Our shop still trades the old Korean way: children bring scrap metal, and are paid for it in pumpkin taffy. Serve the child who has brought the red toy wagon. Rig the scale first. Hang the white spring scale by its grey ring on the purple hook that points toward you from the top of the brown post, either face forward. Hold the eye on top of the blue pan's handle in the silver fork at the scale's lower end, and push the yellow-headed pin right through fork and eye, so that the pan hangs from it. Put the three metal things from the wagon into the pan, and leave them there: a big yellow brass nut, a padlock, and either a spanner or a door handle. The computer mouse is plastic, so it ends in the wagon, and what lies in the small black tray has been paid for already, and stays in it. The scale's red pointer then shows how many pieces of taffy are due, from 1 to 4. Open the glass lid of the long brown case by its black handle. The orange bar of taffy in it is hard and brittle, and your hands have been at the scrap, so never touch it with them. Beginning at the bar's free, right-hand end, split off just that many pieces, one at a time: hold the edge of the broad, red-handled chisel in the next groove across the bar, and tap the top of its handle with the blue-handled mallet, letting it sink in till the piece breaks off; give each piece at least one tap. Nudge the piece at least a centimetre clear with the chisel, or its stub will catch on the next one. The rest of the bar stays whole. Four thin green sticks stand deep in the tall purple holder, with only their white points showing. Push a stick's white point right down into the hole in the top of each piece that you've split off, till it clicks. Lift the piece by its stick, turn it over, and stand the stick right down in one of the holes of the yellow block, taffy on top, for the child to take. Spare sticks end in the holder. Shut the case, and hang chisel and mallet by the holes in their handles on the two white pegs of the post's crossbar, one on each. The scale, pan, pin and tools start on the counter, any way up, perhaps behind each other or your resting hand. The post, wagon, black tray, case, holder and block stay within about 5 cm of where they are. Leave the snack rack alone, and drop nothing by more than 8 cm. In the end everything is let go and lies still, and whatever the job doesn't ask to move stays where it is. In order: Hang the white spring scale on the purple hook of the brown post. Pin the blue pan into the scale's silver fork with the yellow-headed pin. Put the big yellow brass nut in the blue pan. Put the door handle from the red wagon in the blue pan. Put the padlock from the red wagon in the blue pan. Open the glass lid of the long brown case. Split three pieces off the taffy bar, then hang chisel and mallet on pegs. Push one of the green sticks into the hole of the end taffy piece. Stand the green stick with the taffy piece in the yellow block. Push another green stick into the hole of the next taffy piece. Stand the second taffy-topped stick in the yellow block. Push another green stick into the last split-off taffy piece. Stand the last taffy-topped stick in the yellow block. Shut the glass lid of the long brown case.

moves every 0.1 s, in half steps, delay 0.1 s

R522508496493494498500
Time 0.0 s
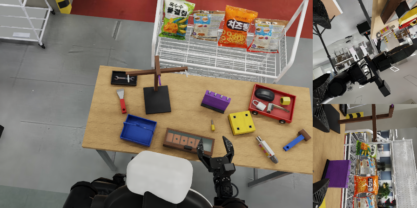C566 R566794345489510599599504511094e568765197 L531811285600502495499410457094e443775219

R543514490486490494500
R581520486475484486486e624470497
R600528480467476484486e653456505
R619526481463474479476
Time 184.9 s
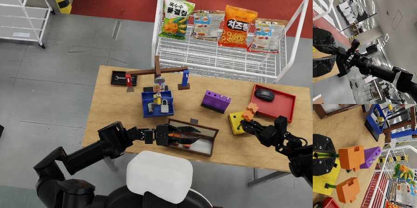C566 R605809362439552560576515564007e637717260 L549764332600498500501541409021e409766289

R504502499493500510494
R504502499492500508494
R503506497495500505494
R502508501
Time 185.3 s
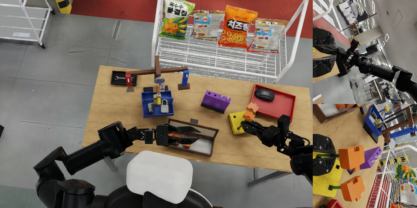C566 R606809361436551558574523563007e637718261 L549764332600498500501541409021e409766289

R500506500
hold
hold
hold
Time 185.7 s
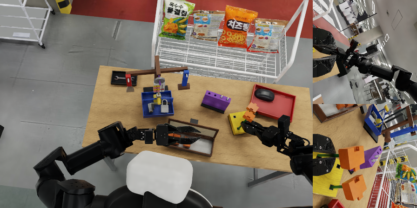C566 R606810361436551557574523563007e636718262 L549764332600498500501541409021e409766289

R498500501
hold
R498502501
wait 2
R501502502
R501504502
R502506501
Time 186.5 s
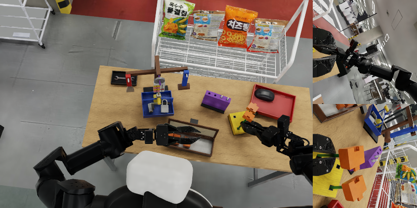C566 R605810361436550558574523563007e636718263 L549764332600498500501541409021e409766289

R502506499
R502506499
R502506499
R501508498501500498494
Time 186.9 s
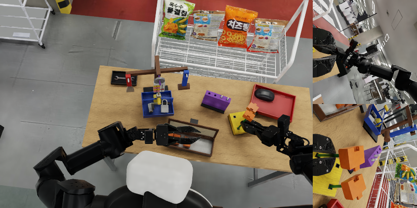C566 R606810362436550558574523563007e636719263 L549764332600498500501541409021e409766289

R498508494505500496494
R500500500500500500494
R500500500500500500494
hold
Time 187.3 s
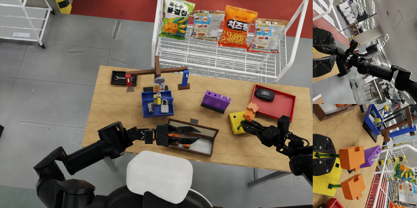C566 R606810362436549559574521563007e636719263 L549764332600498500501541409021e409766289

hold
hold
hold
R499500498496500501494
R499500498492502502494
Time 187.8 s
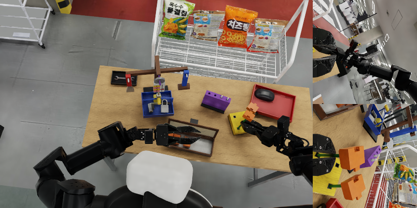C566 R606811362436550559575521563007e636719263 L549764332600498500501541409021e409766289

R498496499
R497496497
R498500499
R498502499
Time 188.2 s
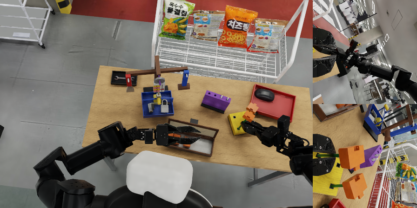C566 R606811361437551558575523562007e636718263 L549764332600498500501541409021e409766289

R498502499
R498504499
R498504499
R498504501
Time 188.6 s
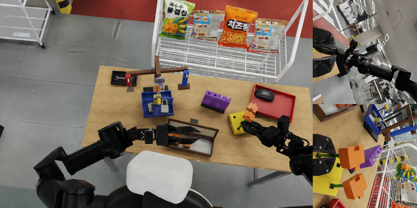C566 R606811361436551558575523562007e636718263 L549764332600498500501541409021e409766289

R498504501
R498504501
R500504500502498499494
R500502500504498499494
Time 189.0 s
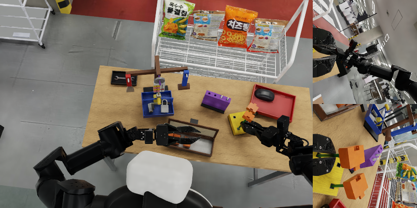C566 R606812362436550558575522563007e636719263 L549764332600498500501541409021e409766289

R498502499505500496494
R498504499509500493494
R498500499505500496494
hold
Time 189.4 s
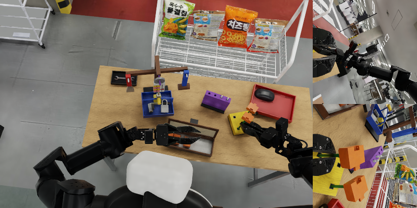C566 R605812361438550560575517564007e636719263 L549764332600498500501541409021e409766289

hold
hold
R498502499507500496494
R496506495514500492494
R496506493509500495494
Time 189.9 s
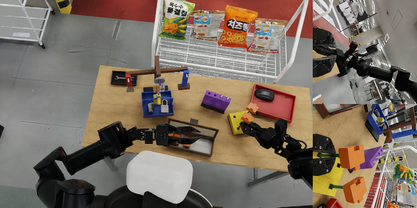C566 R605812361439548563576511565007e636720262 L549764332600498500501541409021e409766289

R498510492507500494494
R498512492512500490494
R498514492510502493494
R498516494505500496494
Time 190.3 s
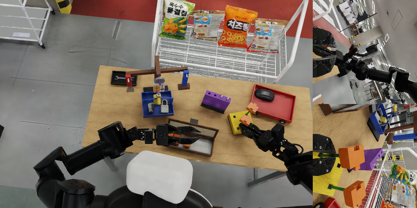C566 R604814360442547567576503565007e636721262 L549764332600498500501541409021e409766289

R499516496505500496494
R499516496505500496494
R498518494
R501518498
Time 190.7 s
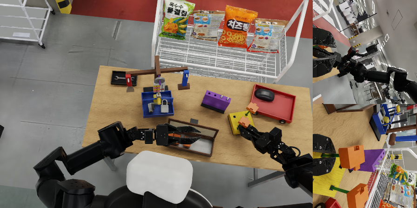C566 R604817359442545568576499565007e635723264 L549764332600498500501541409021e409766289

R501514498
R501510498
R501510498
R500500500500500500494
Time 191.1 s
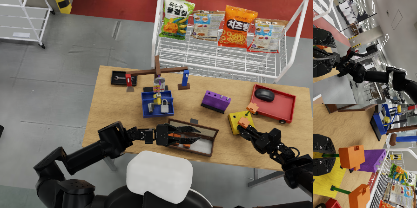C566 R604817360442545568576499565007e635724265 L549764332600498500501541409021e409766289

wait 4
R500502500500500500515
R500502500500500500515
R500500500500500500513
R502500499500500500507
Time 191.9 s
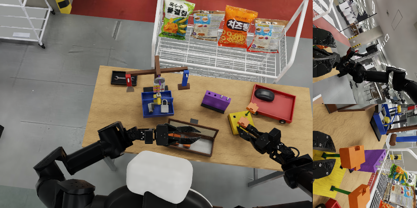C566 R604817360442545568576499565019e635724265 L549764332600498500501541409021e409766289

hold
hold
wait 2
R516490483
R530478465
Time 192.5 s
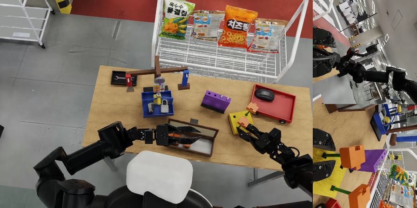C566 R605817358442545568576499566021e635723263 L549764332600498500501541409021e409766289

R538472458
R532470460
R545470483498496494500
R560470506496490487500
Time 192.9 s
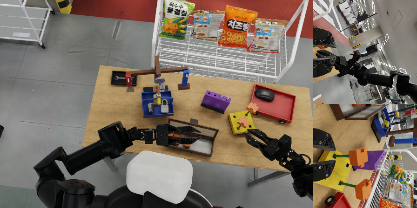C566 R613812350441547566575500567021e637719255 L549764332600498500501541409021e409766289

R562442535497484482500
R557422542497480482500
R520412565499476488500
R487420574495476491500
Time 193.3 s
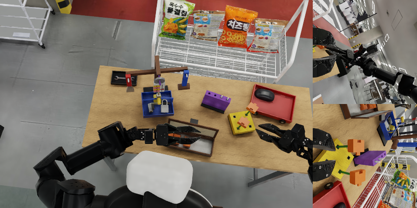C566 R621798358437557552561496579021e637716260 L549764332600498500501541409021e409766289

R439442587496472495500
R415460598498472499500
R402492594497474503500
R406508588497480505500
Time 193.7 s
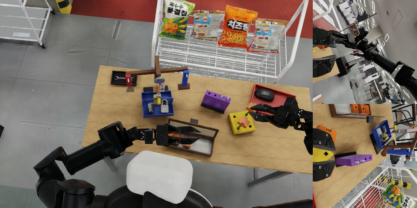C566 R605791375428558539546497589021e632716275 L549764332600498500501541409021e409766289

R421526568495484504500
R435526557497488503500
R457522541498494501500
R470518527500496500500
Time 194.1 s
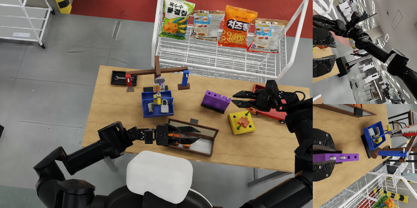C566 R590796388424557530537501593021e623721293 L549764332600498500501541409021e409766289

R489508513
R497504503
hold
hold
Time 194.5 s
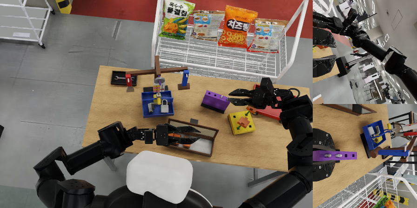C566 R589797389424557530537501593021e620723296 L549764332600498500501541409021e409766289

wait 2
R487508506
R476516511
R470522510
R474520509
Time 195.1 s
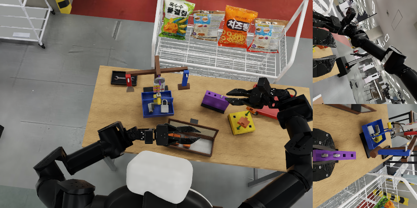C566 R585800390423557530537501593021e619724297 L549764332600498500501541409021e409766289

R477518508
R479516508
R489510505500500500479
R497504503500500500479
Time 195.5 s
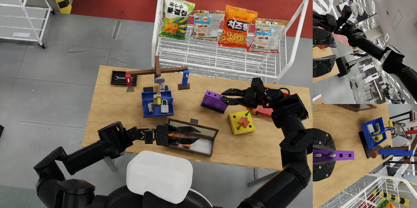C566 R581803392423557530536501593016e617725299 L549764332600498500501541409021e409766289

R501500502500500500486
R500500500500500500495
R500500500500500500495
R500500500500500500495
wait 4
R500482500 L484494500493498491500
R500464500 L465486501488494480500
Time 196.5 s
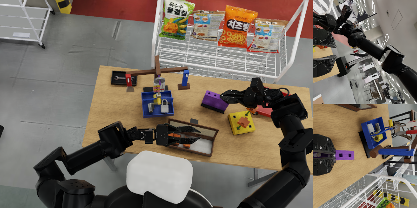C566 R582802391423557530537501593007e618724298 L548762332600494500502540408021e409767287

R499448502 L449490504483488469500
R498446501 L442488500481484460500
R498430501 L448496498484484463500
R498418501 L455496496490486470500
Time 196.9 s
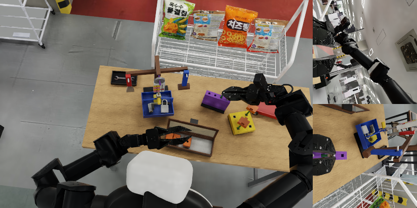C566 R582790391423557530537501593007e621717295 L537758332594469511520527406021e408770278

R497412503 L466496499494488479500
R498416501 L477500500496492487500e512516468
R496434495497500503495 L489500499498496494500
R495452491495502505495
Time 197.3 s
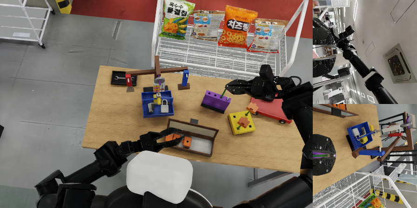C566 R582774392423556530537502593007e625709291 L532758331590459518528521406021e410773272

R485464469481508522495
R476466451470512535495
R473470439462516544495
R469468434456520552495
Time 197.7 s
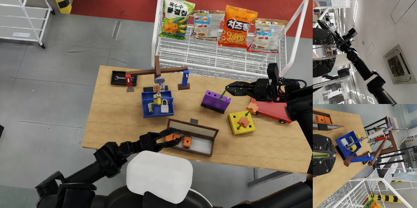C566 R578767383414543528542529586007e629708285 L532758331590459518528521406021e410773271

R471474433455520554495
R471480433455518554495
R473488433452518553495
R475492432452518551495
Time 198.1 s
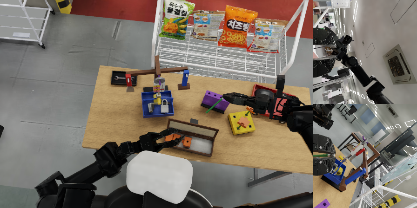C566 R572761370406515532533571563007e633710274 L532758331590459518528521406021e410773271

R474496430452520551495
R471496427452520553495
R470496423454518552495
R468496422456518550495
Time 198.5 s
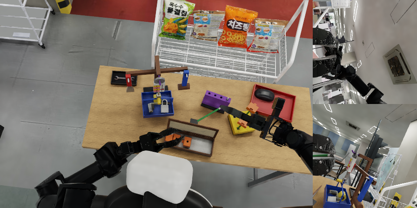C566 R568758357411492546507595530007e637714260 L532758331590459518528521406021e410773271

R470494429460514542495
R472494435466512534495
R479492454478508525495
R484496463484506519495
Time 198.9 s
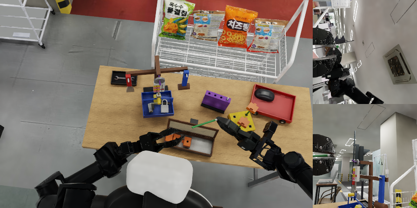C566 R563757345420482558484598508007e638715248 L532758331590459518528521406021e410773271

R491498482492502508495
R496502493
R498500499
hold
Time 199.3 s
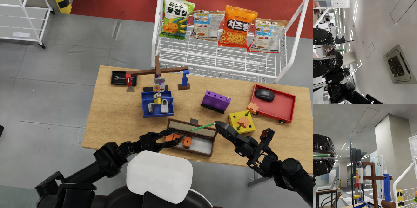C566 R562757343422482559480598504007e638716244 L532758332590460518528521406021e411774272

L519494507
L537486515499500498500
L545476514
L546480510
L540482508
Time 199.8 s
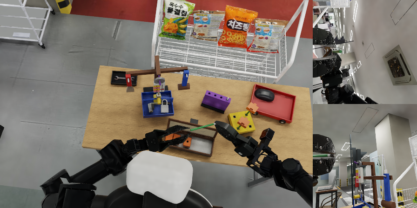C566 R562757343422482559480598504007e638716244 L540755334589459518529521406021e415776273

L533480505
L519486501502502499479
L508492498501502498479
L503498497500500500486
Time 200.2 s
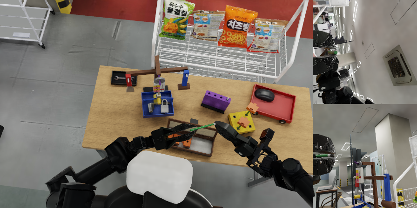C566 R562756343422481559480598504007e638716244 L544753335589459518528521406007e418777275

L502500499500500500494
L502498499500500500494
L502500499500500500494
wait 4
R500502500500500500517
R500502500500500500517
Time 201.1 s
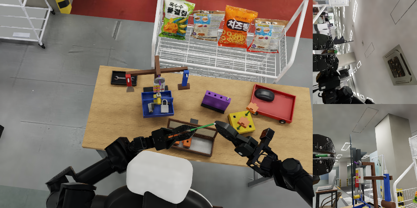C566 R562756343422482559480598504008e638716244 L544752335589459518529521407007e418777275

R500500500500500500514
R502498501500502500507
hold
R505498503
